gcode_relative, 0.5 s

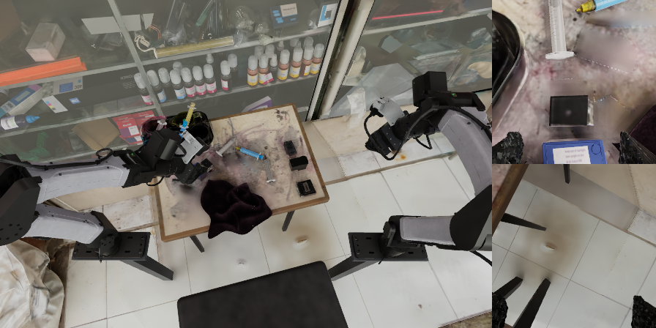R 268 -369 158, 30 24 -92, 63 -78 1, 79. L 238 158 67, 45 -49 -75, -74 -68 0, 61. Camera -182 1 837, 48 1 -88, 0 -100 -1

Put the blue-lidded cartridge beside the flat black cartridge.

T1 G91 G1 X0.0 Y0.0 Z0.0 A0.0 B0.0 C0.0 S78.7
T2 G91 G1 X7.5 Y-8.7 Z-30.2 A1.6 B1.8 C-0.4 S62.0
